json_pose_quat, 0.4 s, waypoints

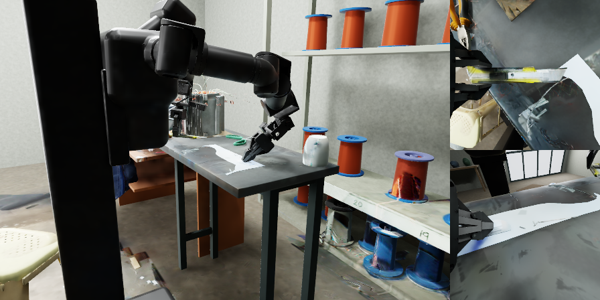R 367 -47 17, -66 29 -69, 63 -28 -72, 0. L 242 354 59, -12 5 -99, -65 -76 4, 30. Camera -347 -1065 388, 50 83 -26, 86 -52 0
{"right": {"position": [0.367, -0.047, 0.017], "rotation": [0.327, -0.769, -0.504, 0.216], "gripper": 0.000}, "left": {"position": [0.242, 0.354, 0.059], "rotation": [0.004, -0.935, 0.348, 0.064], "gripper": 0.030}}

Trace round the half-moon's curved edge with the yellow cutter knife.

{"right": {"position": [0.367, -0.048, 0.017]}, "left": {"position": [0.239, 0.373, 0.052], "rotation": [0.002, -0.935, 0.351, 0.048], "gripper": 0.025}}
